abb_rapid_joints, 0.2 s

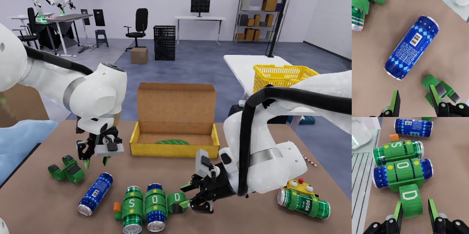R joints 50 -8 0 -157 117 152 -147, 272 -24 55, 10 78 -61, 99 -6 9, 48. L joints 21 -14 -46 -142 2 118 124, 365 281 92, -14 30 -94, -55 77 32, 57. Camera -113 2 595, 84 1 -54, 2 -100 1
T_ROB_R: MoveAbsJ [49.6,-8.4,-0.1,-157.3,117.1,151.8,-147.0], vmax, fine, tool0;
T_ROB_R: g_MoveTo 48.4;
T_ROB_L: MoveAbsJ [20.7,-14.1,-46.2,-141.9,2.0,117.7,123.6], vmax, fine, tool0;
T_ROB_L: g_MoveTo 57.1;

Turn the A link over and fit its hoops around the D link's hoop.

T_ROB_R: MoveAbsJ [47.6,-14.0,-5.4,-159.1,102.7,144.0,-126.0], vmax, fine, tool0;
T_ROB_R: g_MoveTo 48.7;
T_ROB_L: MoveAbsJ [23.1,-22.3,-42.7,-149.0,2.6,125.1,119.5], vmax, fine, tool0;
T_ROB_L: g_MoveTo 87.4;
